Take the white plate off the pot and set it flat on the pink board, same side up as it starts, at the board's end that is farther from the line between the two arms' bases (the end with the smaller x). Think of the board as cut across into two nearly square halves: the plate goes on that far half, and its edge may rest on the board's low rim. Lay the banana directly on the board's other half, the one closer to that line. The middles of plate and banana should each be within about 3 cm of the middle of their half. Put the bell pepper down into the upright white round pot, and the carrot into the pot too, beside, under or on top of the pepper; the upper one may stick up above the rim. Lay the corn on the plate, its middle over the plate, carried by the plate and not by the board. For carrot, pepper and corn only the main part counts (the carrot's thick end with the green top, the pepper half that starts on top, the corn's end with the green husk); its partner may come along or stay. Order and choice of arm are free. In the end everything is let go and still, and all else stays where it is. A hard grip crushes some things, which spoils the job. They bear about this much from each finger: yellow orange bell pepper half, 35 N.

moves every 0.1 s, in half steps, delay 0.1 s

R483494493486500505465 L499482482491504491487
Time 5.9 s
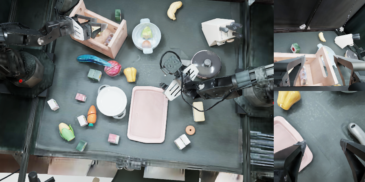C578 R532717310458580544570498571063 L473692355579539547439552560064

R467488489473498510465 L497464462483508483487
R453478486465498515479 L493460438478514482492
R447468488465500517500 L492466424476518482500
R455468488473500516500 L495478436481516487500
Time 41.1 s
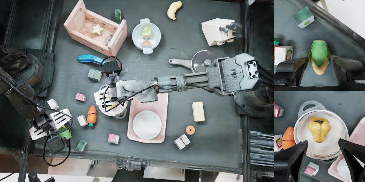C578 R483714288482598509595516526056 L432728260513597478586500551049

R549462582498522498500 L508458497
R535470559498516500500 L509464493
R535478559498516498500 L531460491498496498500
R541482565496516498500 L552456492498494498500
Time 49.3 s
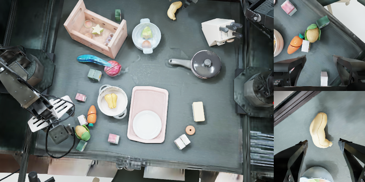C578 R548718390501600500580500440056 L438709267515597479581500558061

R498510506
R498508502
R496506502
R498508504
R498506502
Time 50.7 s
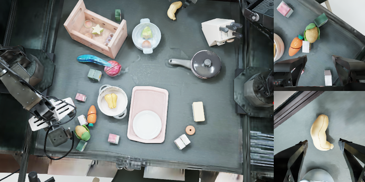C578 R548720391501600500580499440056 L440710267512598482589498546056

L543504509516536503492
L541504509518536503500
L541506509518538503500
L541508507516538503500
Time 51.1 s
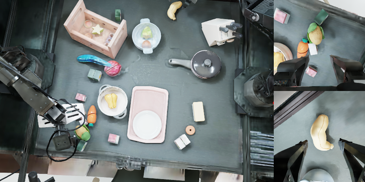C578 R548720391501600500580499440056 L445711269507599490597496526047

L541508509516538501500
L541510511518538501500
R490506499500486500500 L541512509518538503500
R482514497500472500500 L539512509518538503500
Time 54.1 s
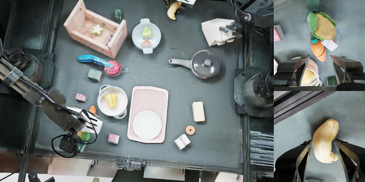C578 R545730391501600500587499450041 L459720273505599514593501463047

R500498500500500500488
R500498500500500500488
R500498502500500500488
R500500500500500500488
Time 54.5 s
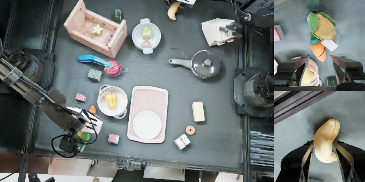C578 R545730391501600500587499450031 L459720273505599514593501463047

R500500502500500500494
R498500502500500500494
R498476498500500500494
R498456494500498500504
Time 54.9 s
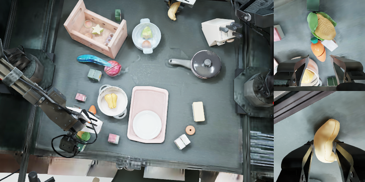C578 R546730391501600500587499451030 L459720273505599514593501463047

R488440475502488502500
R479432458504476504500
R478440446502474502500
R479454433500472500500
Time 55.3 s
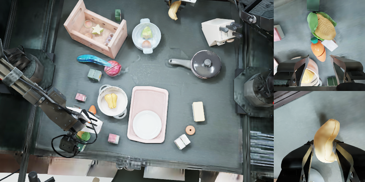C578 R544722386501600499591499458030 L459720273505599514593501463047

R480462429500472502500
R480464429502474502500
R478470424502472502500
R476472422500472502500
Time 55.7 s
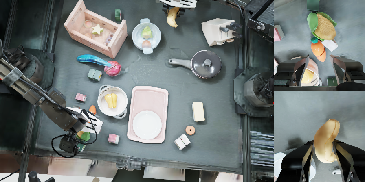C578 R541716374501600499597498475030 L459720273505599514593501463047

R478476424500472502500
R478480424502472502500
R478484422500472500500
R478486422500472500500
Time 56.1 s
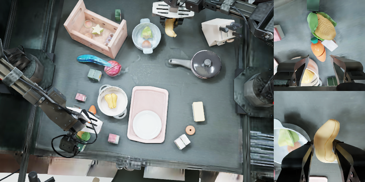C578 R536713360501600500600499492030 L459720273505599514593501463047

R480488421500470500500
R479490417500470500500
R480490421500472502500
R480494419500472502500
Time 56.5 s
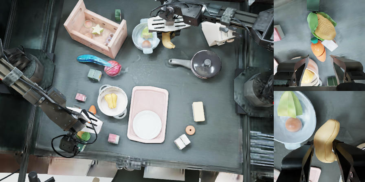C578 R533711348502600500600498508030 L459720273505599514593501463047

R480496419500472502500
R478496422500472500500
R478498420500470500500
R480502419500470500500
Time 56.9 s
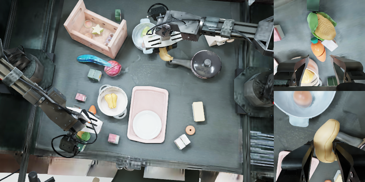C578 R528711333501600500596499528030 L459720273505599514593501463047

R480504421500472500500
R480504421500472502500
R480508421500470502500
R480510421500472500500
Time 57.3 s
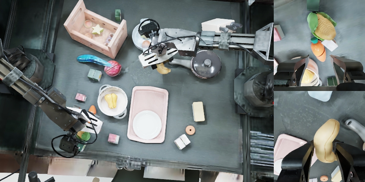C578 R524711319501600500589499545030 L459720273505599514593501463047

R480516423500472500500
R480522421500470500500
R476524426500470500500
R476530426500472500500 L500510502
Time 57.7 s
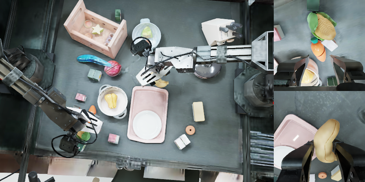C578 R521713305500600500580500560030 L459720273505599514593501463047

R476534432500474500500 L500520504
R479534439500476500500 L498526506
R483524459500482500500 L495524510
R486526475500488500500 L495526510
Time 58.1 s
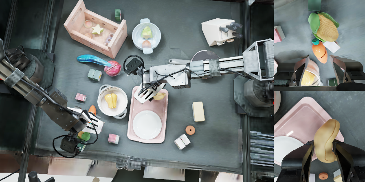C578 R518718293501600500569499572030 L460722272505599513593500463047

R489530483500492500500 L495530512
R491530485500494502500 L495532512
R493528485500494500500 L493528513
R497526490 L493524511
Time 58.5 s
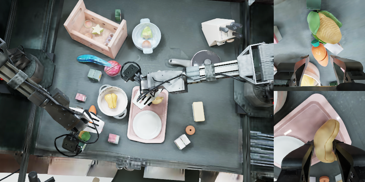C578 R517722291500600500566500575030 L460726273506599513593500462047

R500524496 L493520511
R500524498 L495520510
R502526498 L493520511
R502526498 L493520511
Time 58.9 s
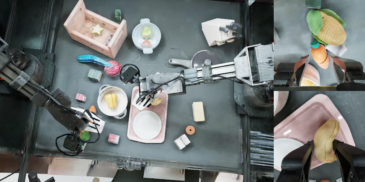C578 R516725290500600500565500576030 L460728273506599513593500462047

R504520498 L493516509
R504514498 L491512509
R504512498 L493508509
R504510498 L491508509
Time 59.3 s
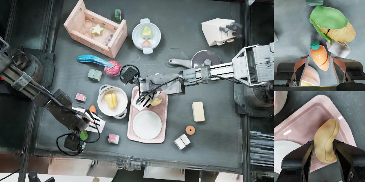C578 R516727290500600500565500576030 L460730273506599513593500462047

R504510498 L491508509
R502506498 L494504506
R502504498 L496504504
L498502502
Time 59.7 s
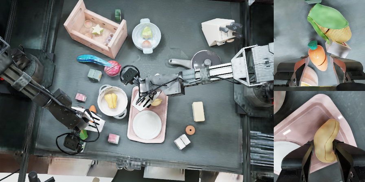C578 R516728290501600500565499576030 L459730274505599514593501463047

hold
hold
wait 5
R500500502500500500516 L500500500500500500494
R500500502500500502516 L500500498500500500494
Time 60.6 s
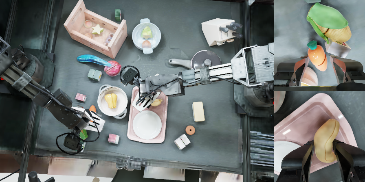C578 R516728289501600500564499577033 L459731274505599514593501463046

R500500502500500500511 L500500500500500500488
L500500500500500500488
L500500498500502500488
L500500500500500500488
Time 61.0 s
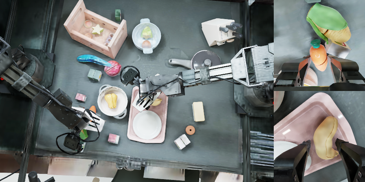C578 R516728289501600500564499577046 L459731274505599514593501463037

L500500500500500500494
L500500500500500500494
R496474500 L500480506500500500494
R498452502 L503458514500502500504
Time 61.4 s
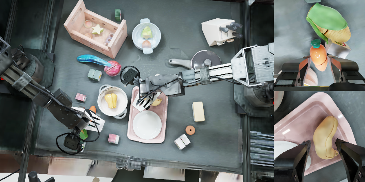C578 R517728289501600500564499577046 L459731274505599514593501463036

R497422514495506512500 L506434520502502498500
R496404530490512523500 L514418519504502496500
R498402552482520531500 L525402516515508493500
R503408568481524534500 L535390515525514492500
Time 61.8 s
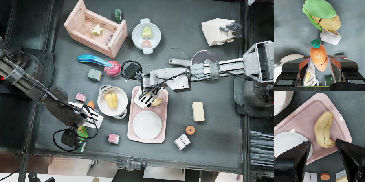C578 R516716291494600496566507575046 L459721279503598519592504462036

R506414572479524534500 L553390516531516491500
R506416572479522534500 L567396515533518491500
R507428566480520532500 L580432518531516491500
R507436562482520530500 L584466517529516492500
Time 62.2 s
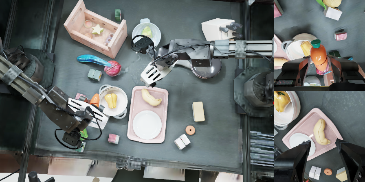C578 R517702303473595486571530564046 L468705283509593537589509455036

R506450548486516523500 L573486514524512494500
R505466538489512515500 L561502513520508494500
R502476528493510511500 L549514510518508495500
R504486522495508508500 L541518507514508495500
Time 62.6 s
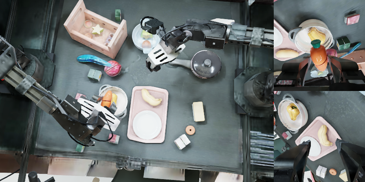C578 R517694311460590482571543556046 L478704285513587548586514451036

R503488518495506508500 L536514503510506495500
R503492518494504506500 L530510502508504495500
R503494514496504504500 L524504502506502496500
R503496508 L518502501504502496500
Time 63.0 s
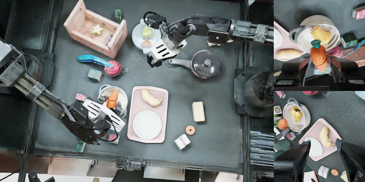C578 R517691314456587480570548552046 L483709287516582555584518449036

R502496504 L516502499
L514506499504502496500
R502500506 L514508499504502496500
L512508499
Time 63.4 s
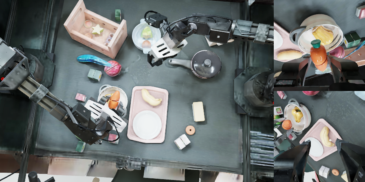C578 R518691314455587480571549552046 L484711287517580557583519448036

L510502497502502496500
L508498497
L506494498
L504494498
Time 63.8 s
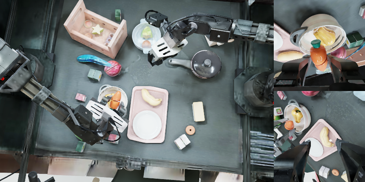C578 R518691315455587480571549551046 L485712287518579558583519448036

L504492496
L504492496
L504494498
L504494498
L502496496
L502496498
L504494496
L502496498
hold
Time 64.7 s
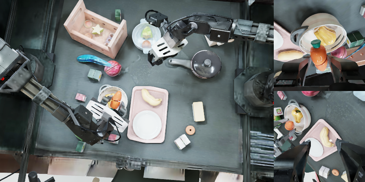C578 R518691315455587480571549551046 L486712287519579558583519448036

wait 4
L500502498500516500500
L500508494500532500500
L497514492500540500500
L493518493500542502500
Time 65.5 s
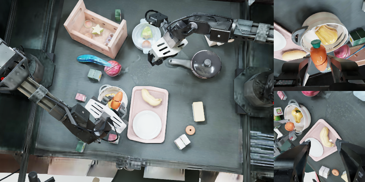C578 R518691315455587480571549551046 L487712287526579555577517439036

L494520496500528502500
L494520500500512502500
L494524504
L492524503
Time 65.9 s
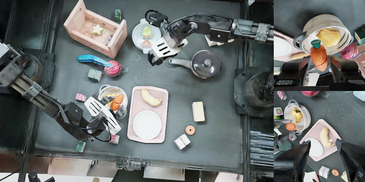C578 R518691315455587480571549551046 L487714285534580550568516428036

L492528505
L490526505
L491524507504500504500
L490522505504500506500
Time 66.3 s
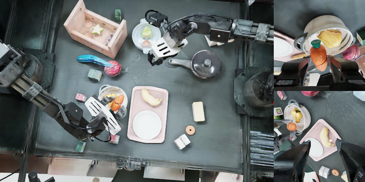C578 R518691315455587480571549551046 L487715285535580549567515428036

L491520507504500506500
L490520505504500506500
L491520507504500504500
L490516505
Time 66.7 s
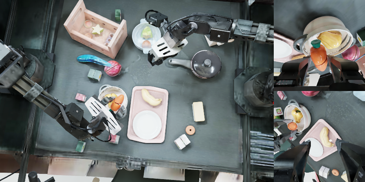C578 R518691315455587480571549551046 L487716285534580550567516428036

L496508502
L498504500
hold
hold
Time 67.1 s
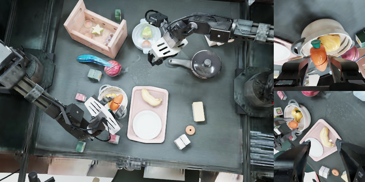C578 R518691315455587480571549551046 L486718286534579551567518428036

hold
L500500500500500500514
L500500500500500500507
hold
hold
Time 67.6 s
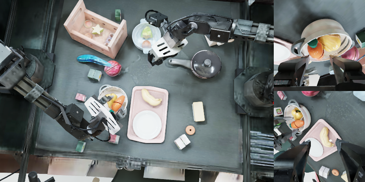C578 R518691315455587480571549551046 L486718286534579551567518428045

hold
hold
L491480487
L482460475
L477444464498496500500
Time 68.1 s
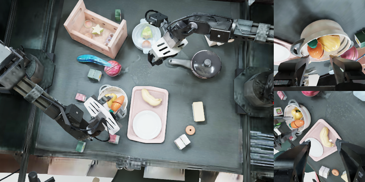C578 R518691315455587480571549551046 L485717285533579552567519428045

L480432455496490496500
L481438459494476494500
L479450464491464493500
L479460464489458491500
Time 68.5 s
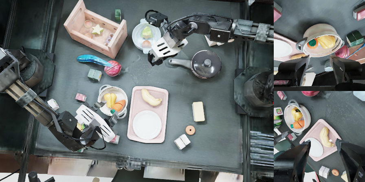C578 R518691315455587480571549551046 L480709279528579554574518435045

L477472464491458493500
L475478462492458495500
L475482460492456495500
L473486460492456495500
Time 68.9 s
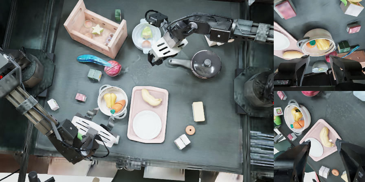C578 R518691315455587480571549551046 L476705274519580557588513453045

L473490460492456495500
L473492460492458495500
L473494460492458495500
L471496462492458495500
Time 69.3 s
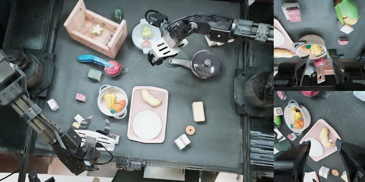C578 R518691315455587480571549551046 L470705268504582558598508482045

L469498460492458495500
L471500460492458495500
L471502460490458495500
L471504462489456493500
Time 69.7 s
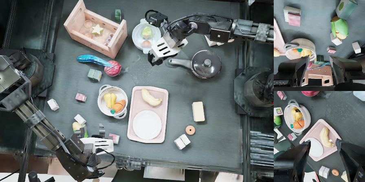C578 R518691315455587480571549551046 L464706262492583555600504509045

L473508462490458495500
L471512464490458495500
L473512466490458495500
L484506477492474497500
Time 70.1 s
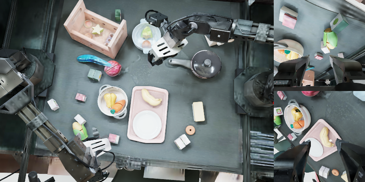C578 R518691315455587480571549551046 L459708258482585549595501533045

L487508483494478496500
L487512485494476496500
L485514487494476496500
L489510493496482498500
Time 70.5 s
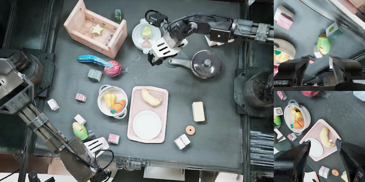C578 R518691315455587480571549551046 L455711254477588542587500549045

L494508496496486498500
L494508498496486498500
L496512500496486498500
L496510500496486498500
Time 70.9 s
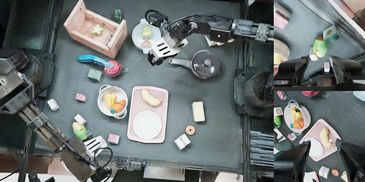C578 R518691315455587480571549551046 L453714253474588539583499556045

L500506502496488498500
L504500502496492498500
L504494504496494500500
L506490502
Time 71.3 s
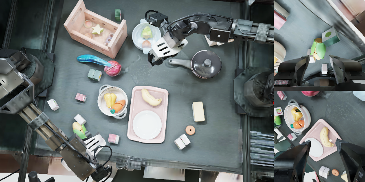C578 R518691315455587480571549551046 L452716253473589537580499560045

L506492502
L506490502
L506490502
L506492500
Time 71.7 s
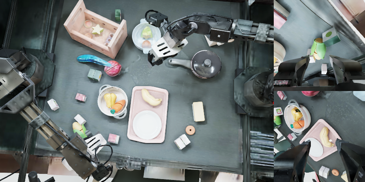C578 R518691315455587480571549551046 L452716253472589537579500561045

L502492498
L502492500
L502494498
hold
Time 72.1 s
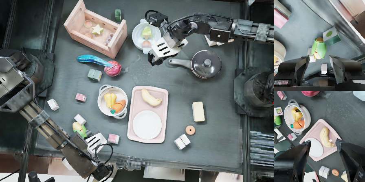C578 R518691315455587480571549551046 L452715253472589536579500561045

hold
hold
L496508504496502494519
L493518509489504491519
L487526515487504489512
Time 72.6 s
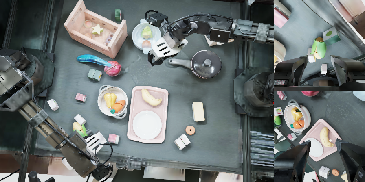C578 R518691315455587480571549551046 L452715253473590534579500561056

L485530517487504489500
L485530517487506489500
L483532517487506491500
L485536513489506493500
